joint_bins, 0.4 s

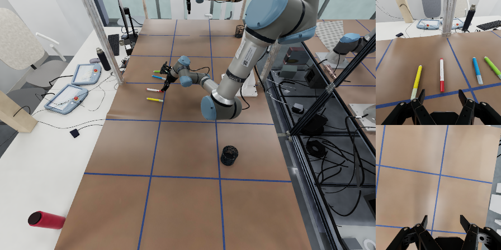R joints 89 -98 104 -95 130 -8, 433 -815 233, -1 -7 -100, 13 -99 6, 87. L joints -31 -130 -78 -122 -81 -62, 605 105 63, 56 -10 -82, -17 -99 0, 88. Camera 373 1121 989, 3 -58 -81, -100 -3 -1

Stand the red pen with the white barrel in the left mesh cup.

128 128 128 128 128 128 255 128 128 128 128 128 128 255
